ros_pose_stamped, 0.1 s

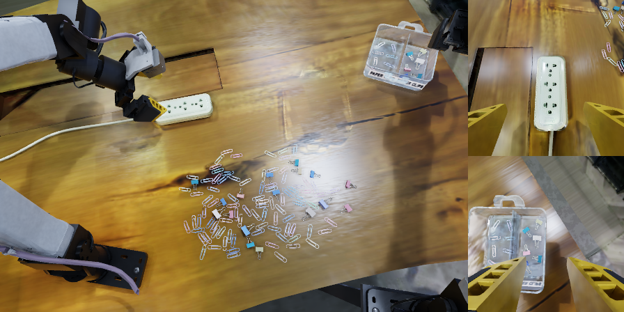R 542 -376 94, 47 -10 -88, -23 -97 -1, 49. L 373 254 80, 23 -59 -77, -93 -36 0, 94. Camera 48 -1 563, 36 12 -92, 15 -99 -7
right_pose: {position: {x: 0.5424, y: -0.3764, z: 0.0944}, orientation: {x: 0.962, y: -0.114, z: 0.248, w: 0.023}}
right_gripper: {position: 0.0487}
left_pose: {position: {x: 0.3731, y: 0.2543, z: 0.0805}, orientation: {x: 0.776, y: -0.533, z: 0.278, w: 0.191}}
left_gripper: {position: 0.0940}

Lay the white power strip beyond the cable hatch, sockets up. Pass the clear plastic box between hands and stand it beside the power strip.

right_pose: {position: {x: 0.5457, y: -0.3742, z: 0.0853}, orientation: {x: 0.961, y: -0.120, z: 0.247, w: 0.027}}
right_gripper: {position: 0.0491}
left_pose: {position: {x: 0.3738, y: 0.2430, z: 0.0725}, orientation: {x: 0.762, y: -0.541, z: 0.286, w: 0.212}}
